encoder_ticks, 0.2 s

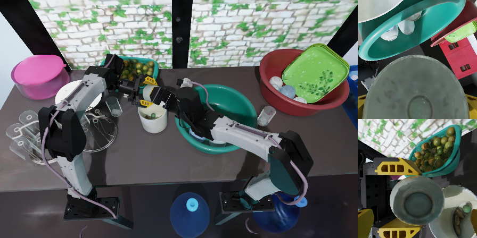R joints 46 85 61 6 12 52, 351 6 263, 79 53 -30, 18 -67 -72, 93. L joints -14 113 101 -53 64 -87, 386 57 236, -4 -91 -41, 86 -24 46, 72. Camera -147 -27 854, 55 -3 -84, -4 -100 0
2570,3015,2744,2112,2182,2642,93,1887,3329,3194,1442,2777,1054,72

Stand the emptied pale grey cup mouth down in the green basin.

2575,3052,2765,2131,2200,2646,94,1886,3353,3197,1432,2796,1044,32
